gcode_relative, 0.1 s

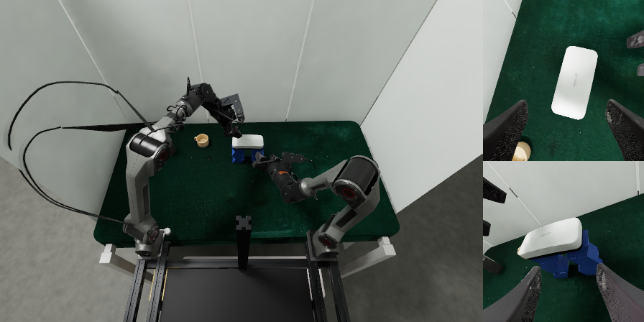R 300 -104 168, 88 33 -34, 16 -88 -45, 60. L 395 11 237, 17 -50 -85, -97 -24 -5, 84. Camera -242 -12 941, 56 0 -83, 0 -100 0

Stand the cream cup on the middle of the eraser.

T1 G91 G1 X0.0 Y0.0 Z0.0 A0.0 B0.0 C0.0 S60.2
T2 G91 G1 X6.3 Y12.1 Z9.2 A-0.4 B1.2 C8.3 S85.1
